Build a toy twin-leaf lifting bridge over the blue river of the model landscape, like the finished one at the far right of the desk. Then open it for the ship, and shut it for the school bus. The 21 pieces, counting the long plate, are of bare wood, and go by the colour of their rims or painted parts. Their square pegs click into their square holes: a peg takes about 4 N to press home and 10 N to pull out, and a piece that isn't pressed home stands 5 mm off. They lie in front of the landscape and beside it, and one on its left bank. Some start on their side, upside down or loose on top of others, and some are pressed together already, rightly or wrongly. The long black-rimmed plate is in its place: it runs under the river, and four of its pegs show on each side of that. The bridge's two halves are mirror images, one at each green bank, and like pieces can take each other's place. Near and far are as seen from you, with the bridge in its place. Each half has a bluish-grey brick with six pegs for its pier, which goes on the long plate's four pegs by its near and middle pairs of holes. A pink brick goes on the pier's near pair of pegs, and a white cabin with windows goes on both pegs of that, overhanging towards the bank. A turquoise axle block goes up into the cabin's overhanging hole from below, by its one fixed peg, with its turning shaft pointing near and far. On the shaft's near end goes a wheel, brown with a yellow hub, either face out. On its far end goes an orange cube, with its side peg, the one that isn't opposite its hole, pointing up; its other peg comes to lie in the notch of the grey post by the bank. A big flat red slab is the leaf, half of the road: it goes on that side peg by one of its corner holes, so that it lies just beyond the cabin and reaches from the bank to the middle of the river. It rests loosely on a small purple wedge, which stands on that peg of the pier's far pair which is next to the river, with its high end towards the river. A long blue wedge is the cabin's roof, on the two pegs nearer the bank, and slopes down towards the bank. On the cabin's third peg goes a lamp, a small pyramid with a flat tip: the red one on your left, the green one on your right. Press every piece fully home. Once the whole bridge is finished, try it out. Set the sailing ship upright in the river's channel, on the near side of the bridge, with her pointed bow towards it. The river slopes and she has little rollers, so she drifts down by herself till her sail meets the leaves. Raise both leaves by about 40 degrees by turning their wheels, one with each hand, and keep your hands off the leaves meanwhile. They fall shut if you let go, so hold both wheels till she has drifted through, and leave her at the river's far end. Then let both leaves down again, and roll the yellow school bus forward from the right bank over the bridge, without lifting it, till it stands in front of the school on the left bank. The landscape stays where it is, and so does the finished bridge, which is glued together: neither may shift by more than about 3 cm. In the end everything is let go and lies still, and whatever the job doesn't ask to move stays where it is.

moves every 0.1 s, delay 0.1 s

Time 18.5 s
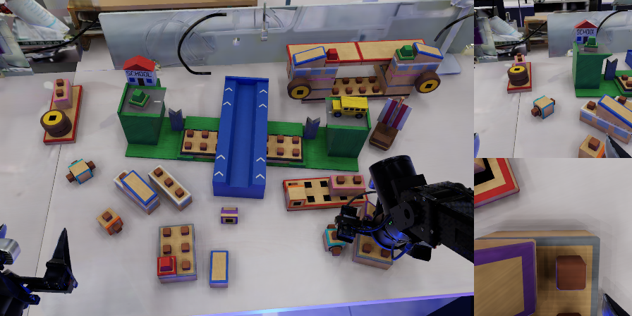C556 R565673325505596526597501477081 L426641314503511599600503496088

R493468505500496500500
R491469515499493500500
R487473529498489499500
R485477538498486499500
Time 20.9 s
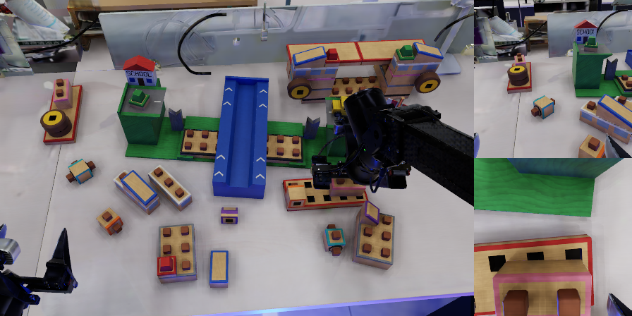C556 R555666350499597526600500503087 L426641314503511599600503496088

R500509503
R501504501
hold
hold
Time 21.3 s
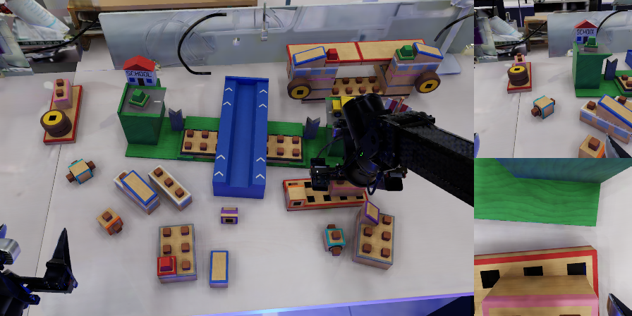C556 R555670351498596527600501503087 L426641314503511599600503496088

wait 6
R500500500500500500460
R500500500500500500460
R499500500500500500460
R500500500500500500460
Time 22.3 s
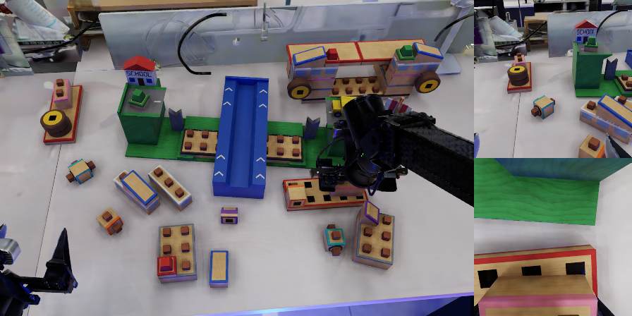C556 R555670351498596526600501503063 L426641314503511599600503496088

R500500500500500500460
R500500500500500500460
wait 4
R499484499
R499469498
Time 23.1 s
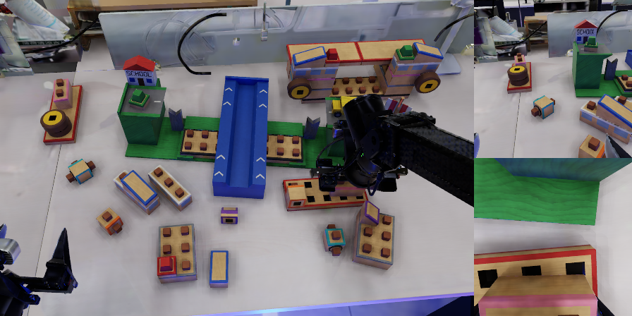C556 R556669351499597526600501503063 L426641314503511599600503496088

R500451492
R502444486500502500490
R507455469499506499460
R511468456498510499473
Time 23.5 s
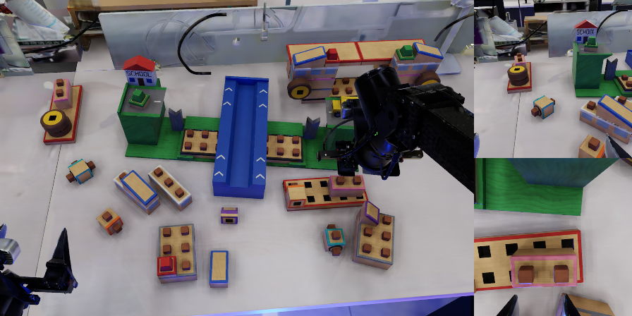C556 R556649347498596528600501501012 L426641314503511599600503496088

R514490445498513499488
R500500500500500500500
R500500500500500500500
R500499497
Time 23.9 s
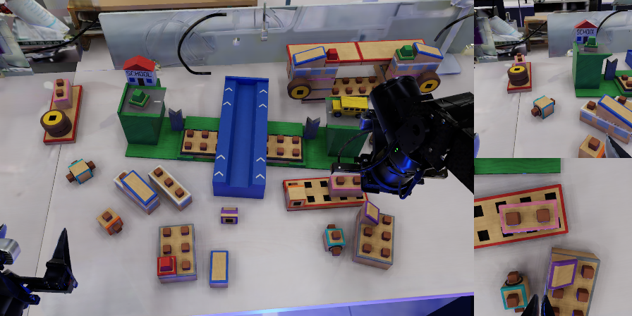C556 R558647338501596527600501495000 L426641314503511599600503496088

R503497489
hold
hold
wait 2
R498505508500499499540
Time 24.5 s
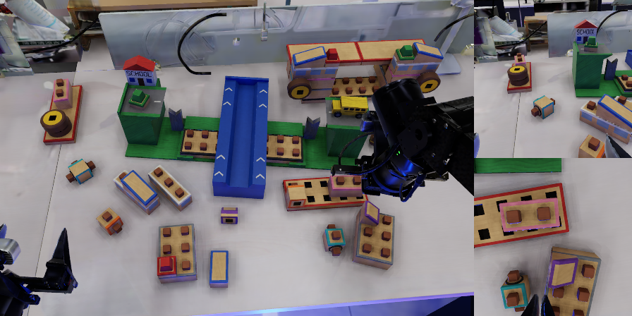C556 R559646336500596527600501494000 L426641314503511599600503496088

R496510517500496499540
R494515525500494499540
R494516528501493499540
R495517521501495500540
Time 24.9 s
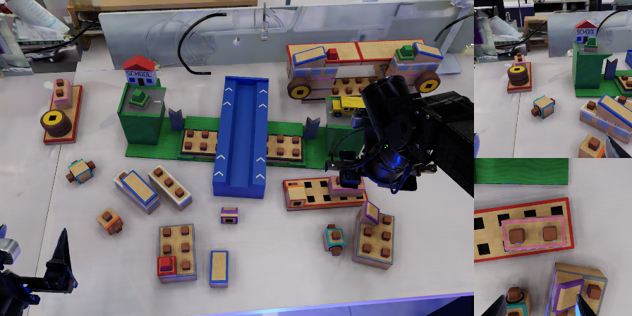C556 R557652343501597526600499499060 L426641314503511599600503496088

R497516514501497500527
R498509508501498501511
R499504503
hold
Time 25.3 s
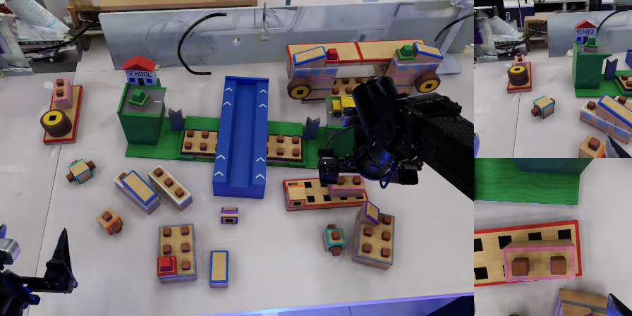C556 R556656347500596527600500501087 L426641314503511599600503496088

hold
hold
R498511503
R498522506499498500500
R498528508
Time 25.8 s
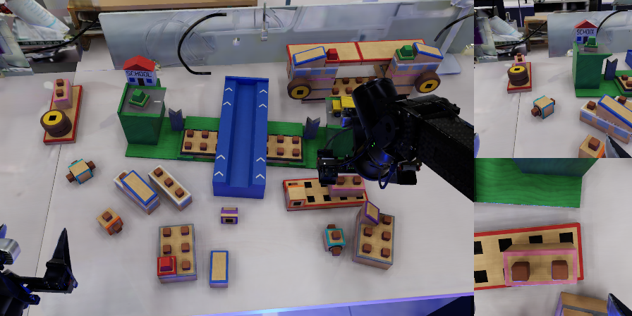C556 R556658348500596527600500502087 L426641314503511599600503496088

R499527509
R499521508
R499517506
R499508504
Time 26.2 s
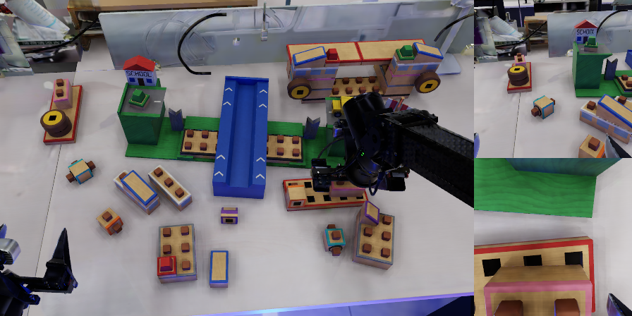C556 R555668350500597526600500503087 L426641314503511599600503496088

R500503502
hold
hold
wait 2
R499501500500500500460
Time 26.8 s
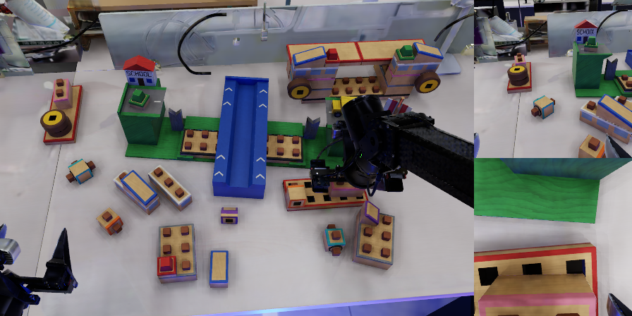C556 R555670351499596526600500503087 L426641314503511599600503496088

R499500500500500500460
R500500500500500500460
R500500499500500500460
R500500499500500500460
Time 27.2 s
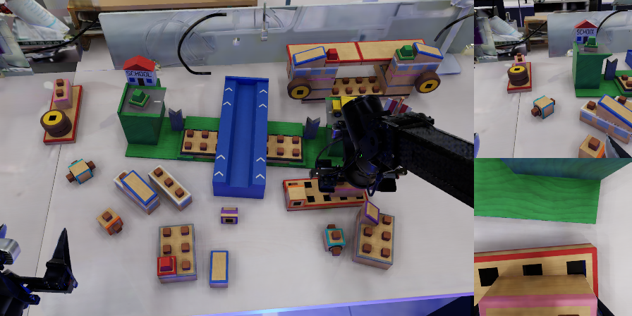C556 R555670351499596526600500503063 L426641314503511599600503496088

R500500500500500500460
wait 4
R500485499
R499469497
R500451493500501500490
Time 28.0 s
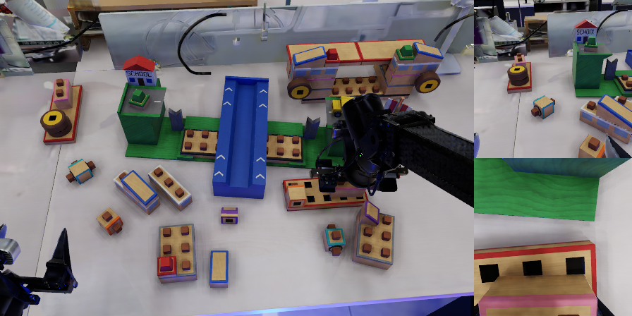C556 R555665350499597526600500503063 L426641314503511599600503496088

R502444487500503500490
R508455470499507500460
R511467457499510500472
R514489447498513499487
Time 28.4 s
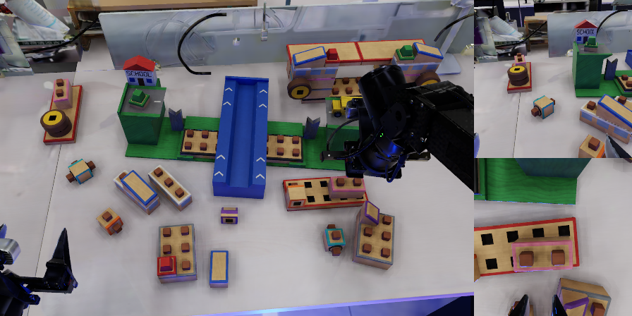C556 R556648344499596528600501499007 L426641314503511599600503496088

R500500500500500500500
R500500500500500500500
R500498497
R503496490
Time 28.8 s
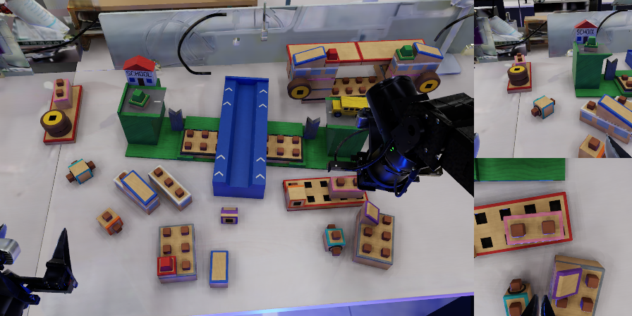C556 R558647337500596527600501495000 L426641314503511599600503496088

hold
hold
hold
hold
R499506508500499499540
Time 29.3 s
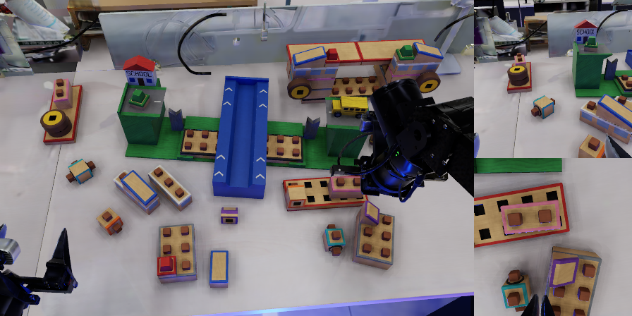C556 R558646336501596527600501494000 L426641314503511599600503496088

R497513517500496499540
R494519524500494499540
R493520527501493499540
R495519521501494500538
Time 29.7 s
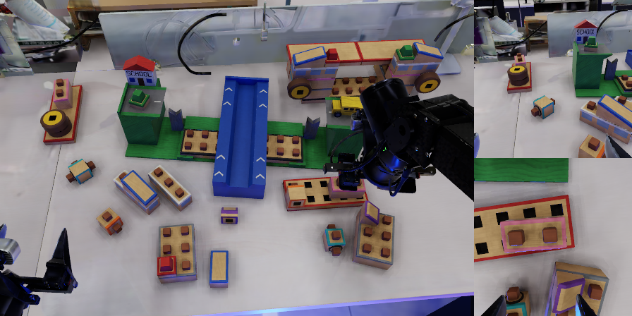C556 R557652342501597526600499498052 L426641314503511599600503496088

R497518515501496501523
R498510508501498501508
R499504503
hold
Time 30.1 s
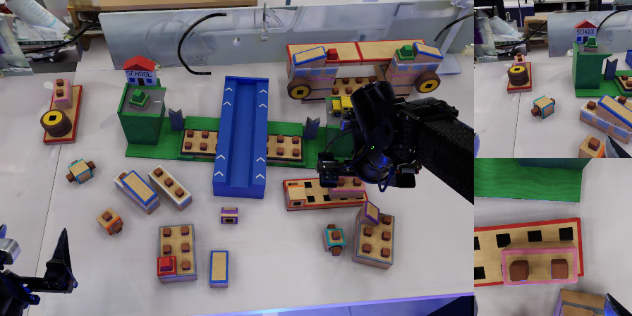C556 R556658346500596527600499501083 L426641314503511599600503496088

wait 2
R498511504
R498521506500498501500
R498528507
R498527508
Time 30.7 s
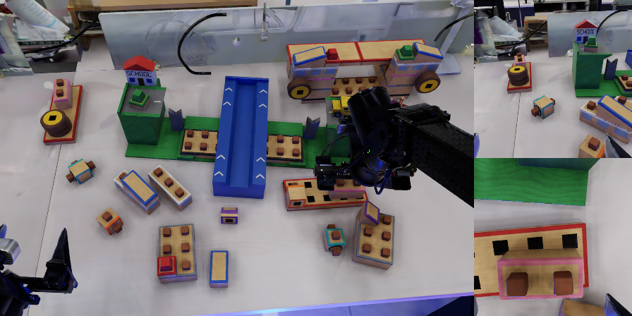C556 R555664348499597526600500503083 L426641314503511599600503496088

R499521508
R499516507
R500508504
R500503501
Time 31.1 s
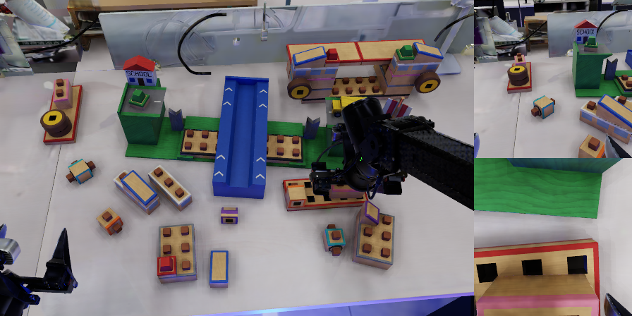C556 R555671350499596527600500503083 L426641314503511599600503496088

hold
hold
hold
R499501500500500500460
R499501500500500500460
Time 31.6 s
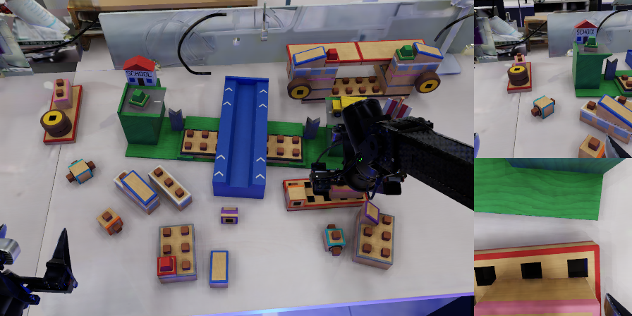C556 R555671350499596527600500503068 L426641314503511599600503496088

R500500500500500500460
R500501500499500500460
R500501500499500500460
R500500499500500500460
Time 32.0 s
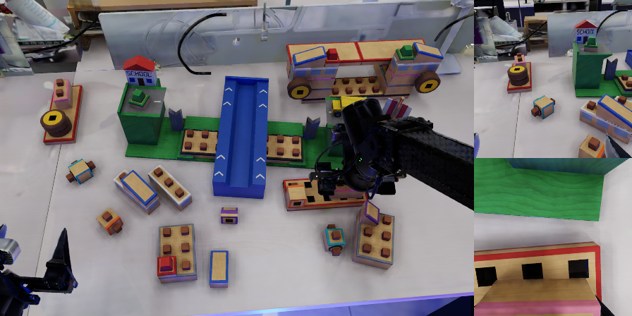C556 R555671350499596527600500503063 L426641314503511599600503496088

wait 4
R500499500
R500498500
R500495499
R500492499
R500488500
R499484502
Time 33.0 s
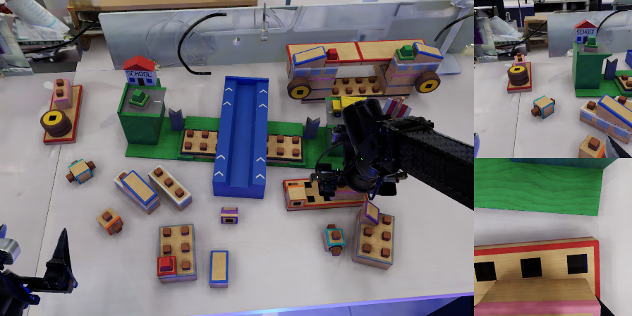C556 R555670349499597525600500503063 L426641314503511599600503496088

R499482502
R499481501
R499487501
R499493501
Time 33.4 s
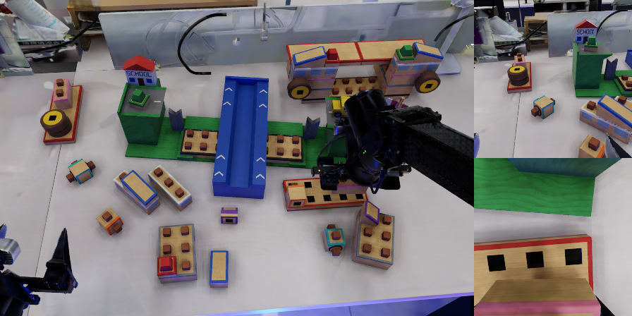C556 R555665350499597526600500503063 L426641314503511599600503496088

R499496501
R499496502
R500496502
R500497502
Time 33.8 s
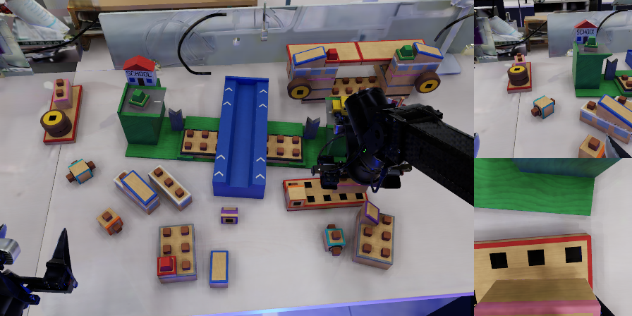C556 R555665350499597526600500503063 L426641314503511599600503496088

R500498501
hold
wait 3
R501490498
R501480496
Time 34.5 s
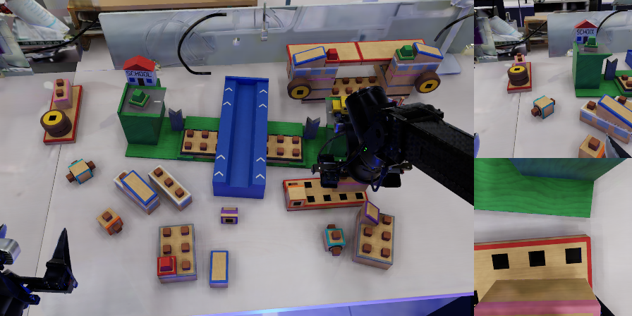C556 R555663350499596526600500503063 L426641314503511599600503496088

R503468486500503500490
R506463477499505500490
R509464463499509499490
R512469455499511499490
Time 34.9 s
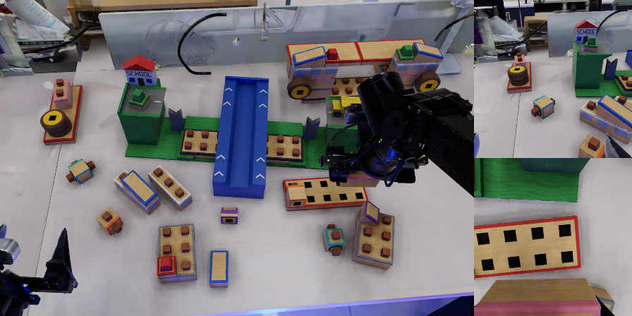C556 R557648342500596528600501498063 L426641314503511599600503496088

R514490449498513499490
R515508447498514500490
R512527456498513500490
R509536467499511500490
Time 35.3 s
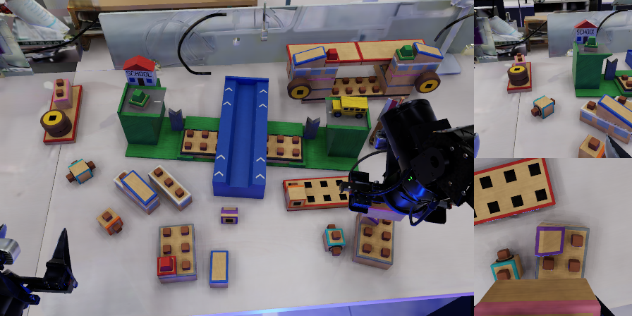C556 R562648322503596526599501483063 L426641314503511599600503496088

R505537484500507499490
R503531495502504499490
R502517502
R501506503
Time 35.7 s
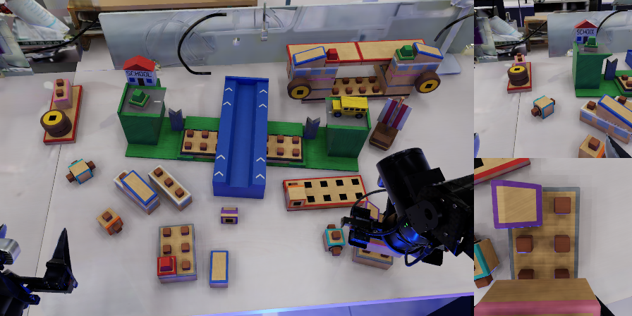C556 R564660317505597526597501477063 L426641314503511599600503496088

R501501503
R502502500
R502502500
R502502500
R501502500
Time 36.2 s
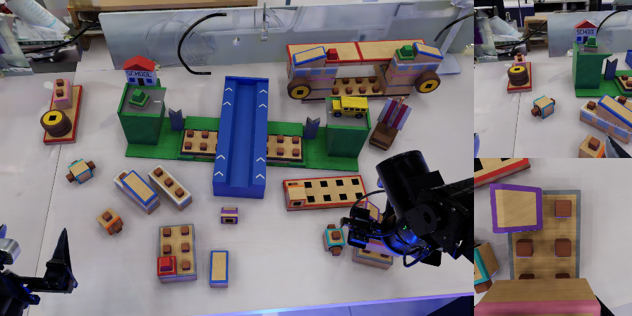C556 R564660318505596527597501477063 L426641314503511599600503496088

hold
hold
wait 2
R500505500
R500509500
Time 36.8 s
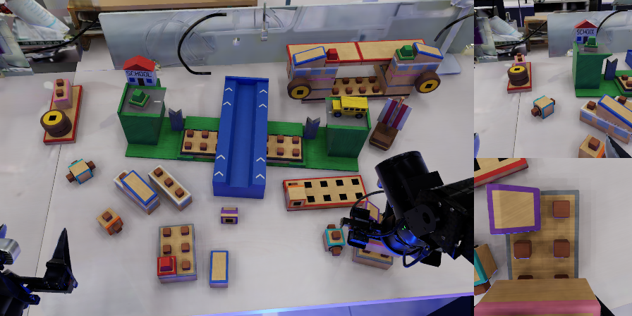C556 R564660318506596527597501477063 L426641314503511599600503496088

R500508500
R500504501
hold
hold
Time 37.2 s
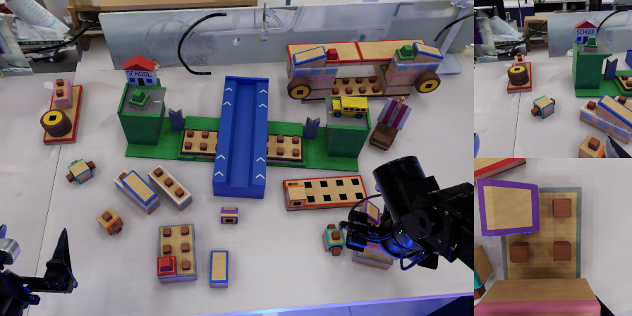C556 R564663318506596527597500477063 L426641314503511599600503496088

hold
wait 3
R500502500
R499504499
R499504500
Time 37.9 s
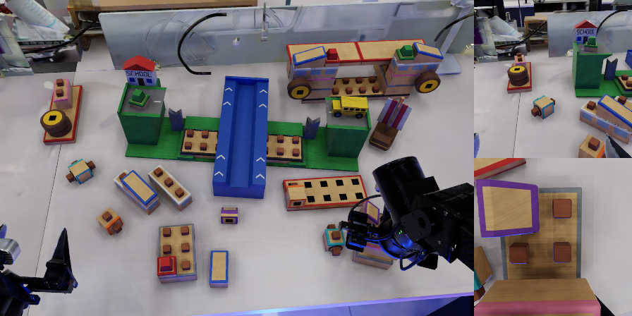C556 R564663318506596527597500477063 L426641314503511599600503496088

R499502500
R500501501
R500502500
R500502500
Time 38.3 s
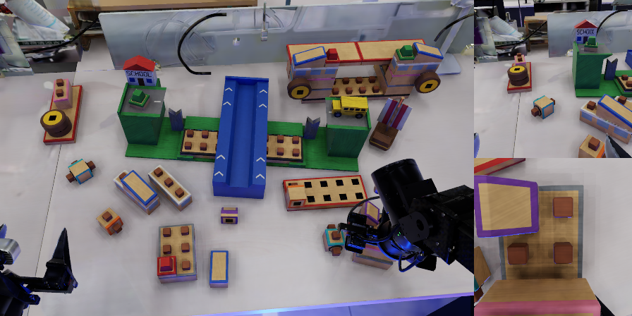C556 R564664318506596527597500477063 L426641314503511599600503496088

R500502500
R500503500
R500504500
R500505499
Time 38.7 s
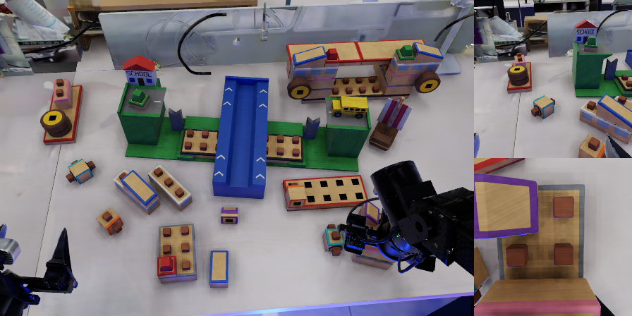C556 R564665318506596527597500477063 L426641314503511599600503496088

R500505497498500500490
R500505497
R500507495
R500509493496500500490
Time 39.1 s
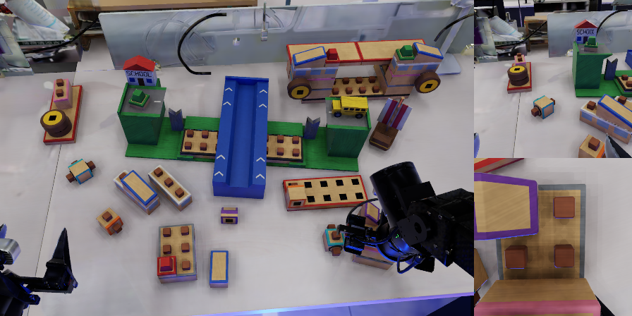C556 R564666318506596527597500477063 L426641314503511599600503496088

R500508493496500500490
R501509491496499500490
R501511489495499500490
R500509490495500500490
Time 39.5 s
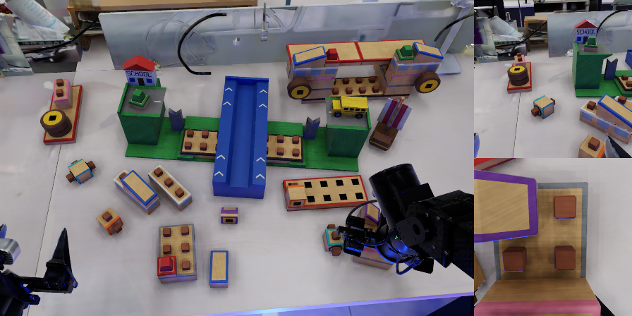C556 R564667318506596527597500477063 L426641314503511599600503496088

R500511489494500500490
R500500500500500500490
R500500500
R500502499
R500502499
R500501498499500500524
R500499498499500500524
R500499498499500500519
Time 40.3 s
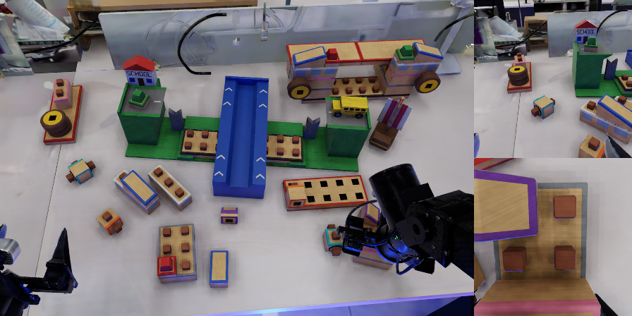C556 R564667317506596526597500477075 L426641314503511599600503496088

hold
hold
hold
hold
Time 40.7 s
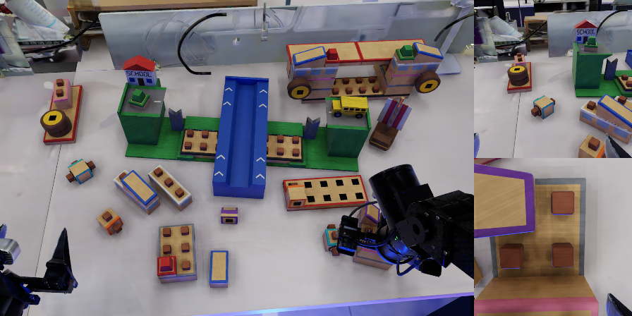C556 R564667317507596525597500477086 L426641314503511599600503496088

hold
hold
hold
R499486497501499500500 L505499512495501501463
R499472494 L511498525490503502463
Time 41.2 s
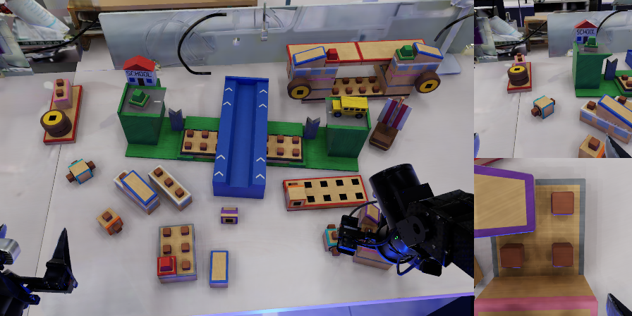C556 R564665317506596526597500477086 L427643315504517599600503495075

R506463495507493500500 L515489538489503503477
R513462497512487499500 L517485545488504503495
R518463502518479498500 L518487549485504504500
R519465505521474498500 L519491550483505504500
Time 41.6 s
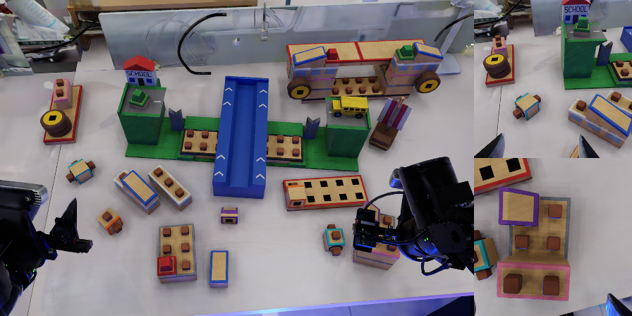C556 R567651316502592539599503486086 L432641329509534594599503489052

R518467508522473498500 L520495549481505504500
R515468510522473498500 L520497547480505504500
R510475508519476499500 L520498545479505505500
R506480507515480499500 L520499544478506505500
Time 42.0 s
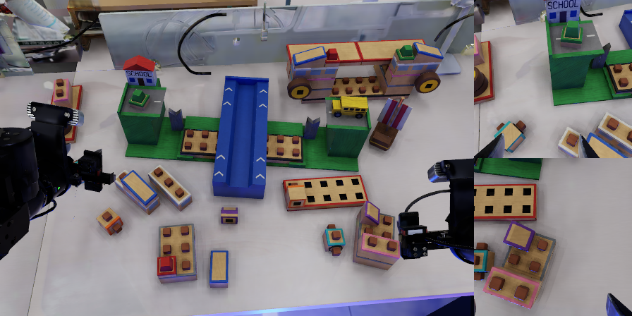C556 R576639318489578562599503514086 L439637350512556582598504483052

R501489505509487499500 L520500542477506504500
R498494504505493499500 L520500541477506504500
R497497503503496500500 L520501537478506504500
R498498503502498500500 L518502532479506504500
